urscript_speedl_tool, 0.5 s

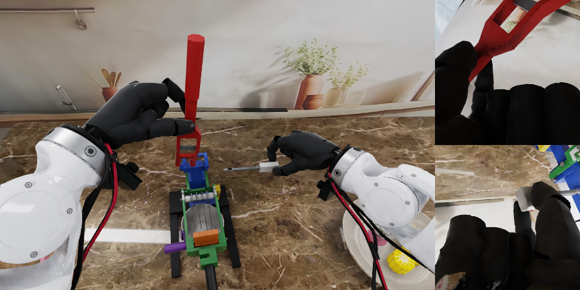R 126 448 361, -86 50 -5, 6 1 -100, 12, tips 12 -137 195, 18 -152 183, -25 -133 94, -8 -135 88, 8 -125 80. L -40 251 298, 98 12 14, -13 -3 99, 10, tips 1 140 194, 6 152 184, -23 131 94, -13 128 84, 4 124 76. Camera 625, 0 73 69, 100 0 0

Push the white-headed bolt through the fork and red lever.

speedl(in_tool([-0.037, -0.027, 0.008, -0.14, -0.03, -0.09]), a=5) # right
rq_move(255) # right
set_thumb([0.000, 0.000, 0.000]) # right
set_index([0.000, 0.000, 0.000]) # right
set_middle([0.000, 0.000, 0.000]) # right
set_ring([0.000, 0.000, 0.000]) # right
set_little([0.000, 0.000, 0.000]) # right
speedl(in_tool([0.002, -0.004, 0.038, -0.14, 0.04, 0.18]), a=5) # left
rq_move(255) # left
set_thumb([0.000, 0.000, 0.000]) # left
set_index([0.000, 0.000, 0.000]) # left
set_middle([0.000, 0.000, 0.000]) # left
set_ring([0.000, 0.000, 0.000]) # left
set_little([0.000, 0.000, 0.000]) # left
